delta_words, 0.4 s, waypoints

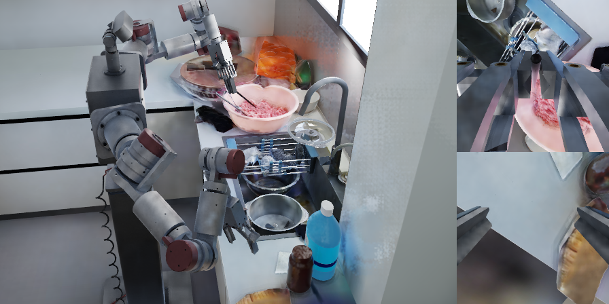R 48 1100 1094, 29 96 2, 71 -21 -67, 82. L 15 945 1834, 31 92 -25, -64 39 66, 7. Camera 1405, 0 56 83, 100 0 0

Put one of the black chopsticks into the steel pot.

R right 0 tipaway 0 L right 44 down 36 near 157 tipnear 5 cw 1 tipleft 1 close 7
